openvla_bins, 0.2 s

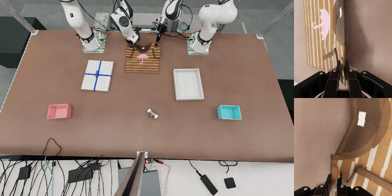R -151 -516 1207, 2 1 100, 16 99 -2, 14. L 88 -513 1208, -31 81 49, 9 -49 87, 13. Camera 1034, 0 -31 -95

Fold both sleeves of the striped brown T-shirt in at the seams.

128 128 128 128 128 128 1 130 129 129 130 129 127 0
